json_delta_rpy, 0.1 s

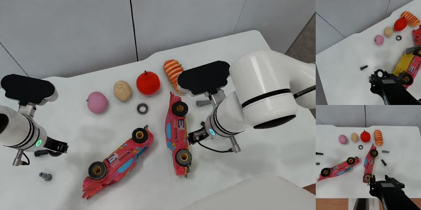R 284 -114 172, 18 0 -98, 1 -100 0, 46. L 373 250 141, 18 2 -98, -46 -88 -10, 37. Camera 122 48 748, 43 -12 -89, -28 -96 0

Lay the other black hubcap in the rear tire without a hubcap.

{"left": {"position": {"x": -12.4, "y": -7.8, "z": 0.3}, "rotation": {"roll": 0.5, "pitch": 0.9, "yaw": -1.8}, "grip": 0.00}}
